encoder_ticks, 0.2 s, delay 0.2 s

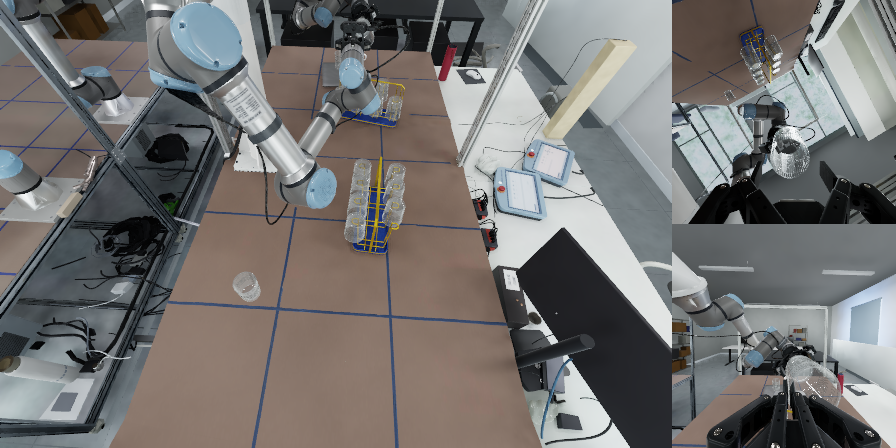R joints 43 -44 96 -1 119 31, 418 63 531, 2 100 -3, 100 -2 0, 6. L joints -59 -110 -129 -4 -237 -19, 450 169 528, 3 -100 3, 86 4 50, 88. Camera 403 -1122 1004, -2 57 -82, 100 5 1
2534,1547,3142,2037,3399,2400,6,1375,802,582,2005,-648,1836,88

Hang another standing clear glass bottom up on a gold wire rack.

2519,1571,3127,2022,3389,2386,0,1390,770,587,2040,-655,1852,88
